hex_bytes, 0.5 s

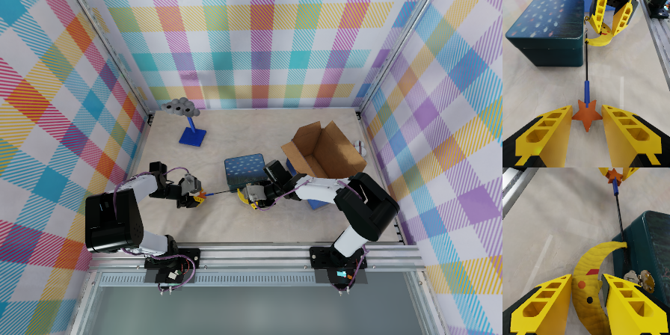R -6 808 326, -69 72 1, -21 -21 96, 39. L -219 795 339, 76 63 15, 20 -2 -98, 39. Camera 850, -1 86 51, 100 2 0

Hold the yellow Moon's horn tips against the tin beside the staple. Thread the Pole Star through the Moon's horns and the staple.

800800800800800800FFF83F82E85D7D680380FFFF
